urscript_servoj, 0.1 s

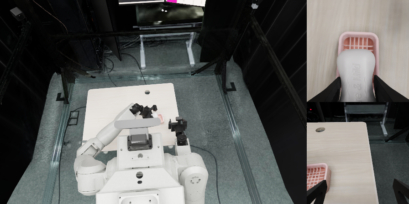R joints 31 -4 -4 125 -5 -26 1, 444 -249 131, 93 1 -37, 0 -100 -1, 89. L joints 28 26 -51 -97 -4 48 54, 510 -67 89, 8 -56 -83, -99 -16 1, 44. Camera -147 -49 1407, 51 -3 -86, -8 -100 -1
servoj([0.5456, -0.0627, -0.0654, 2.1870, -0.0900, -0.4561, 0.0203]) # right
rq_move(3) # right
servoj([0.4804, 0.4582, -0.8846, -1.6952, -0.0779, 0.8387, 0.9343]) # left
rq_move(129) # left

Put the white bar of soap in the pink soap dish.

servoj([0.4788, 0.4369, -0.8880, -1.6813, -0.0797, 0.8255, 0.9272]) # left
rq_move(255) # left
